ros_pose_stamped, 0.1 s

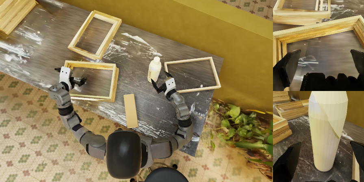R 363 -156 135, 85 49 -19, 50 -87 0, 80. L 365 278 146, 72 -31 -62, -37 -93 3, 81. Camera 30 -41 917, 31 1 -95, 0 -100 -1
right_pose: {position: {x: 0.3634, y: -0.1561, z: 0.1348}, orientation: {x: -0.745, y: -0.201, z: -0.615, w: 0.164}}
right_gripper: {position: 0.0802}
left_pose: {position: {x: 0.3648, y: 0.2777, z: 0.1457}, orientation: {x: 0.885, y: -0.162, z: 0.426, w: 0.097}}
left_gripper: {position: 0.0814}

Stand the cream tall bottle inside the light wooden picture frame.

right_pose: {position: {x: 0.3645, y: -0.1529, z: 0.1394}, orientation: {x: -0.740, y: -0.204, z: -0.620, w: 0.163}}
right_gripper: {position: 0.0814}
left_pose: {position: {x: 0.3648, y: 0.2778, z: 0.1458}, orientation: {x: 0.885, y: -0.162, z: 0.426, w: 0.096}}
